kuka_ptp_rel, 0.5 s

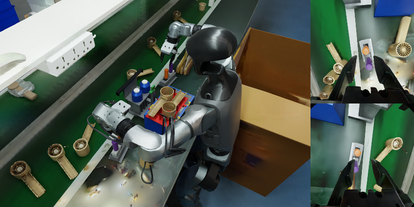R joints -84 -81 68 25 26 -10 81, 310 -242 135, 9 32 -94, 99 9 13, 39. L joints -90 90 -74 4 -26 10 -80, 281 227 129, 6 -29 -95, -99 8 -8, 39. Camera -78 568 801, 33 -59 -74, -87 -48 0

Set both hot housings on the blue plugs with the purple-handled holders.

R: PTP_REL {A1 -7.25, A2 0.09, A3 7.58, A4 4.83, A5 -7.61, A6 -19.06, A7 -0.65}
R: GRIP(39.4)
L: PTP_REL {A1 -0.91, A2 0.07, A3 0.65, A4 5.33, A5 8.43, A6 -22.45, A7 -3.59}
L: GRIP(40.1)
